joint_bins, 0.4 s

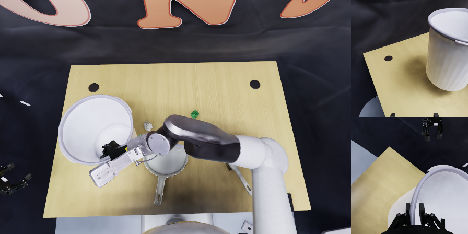R joints 75 11 -62 -102 21 41 56, 289 219 345, -9 78 -62, 80 43 43, 16. L joints 74 50 -83 -96 -47 20 -73, 261 531 285, 71 -42 -57, -50 -86 1, 69. Camera 187 4 982, 35 -1 -94, -3 -100 0

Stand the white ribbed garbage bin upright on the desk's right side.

130 131 125 127 131 128 123 0 128 128 128 128 128 128 128 255
